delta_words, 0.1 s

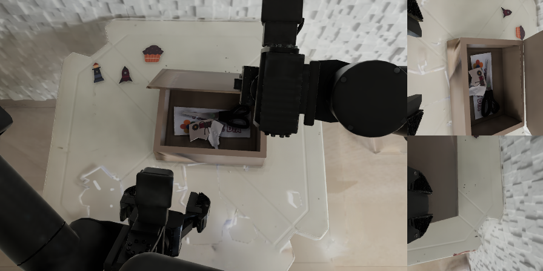R 91 622 299, 3 88 47, 100 0 -8, 0. L -69 723 130, 8 78 62, 99 0 -13, 74. Camera 843, -1 95 31, 100 1 0

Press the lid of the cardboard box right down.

R left 2 down 23 near 27 tipaway 0 L left 1 down 1 tipaway 0 open 1
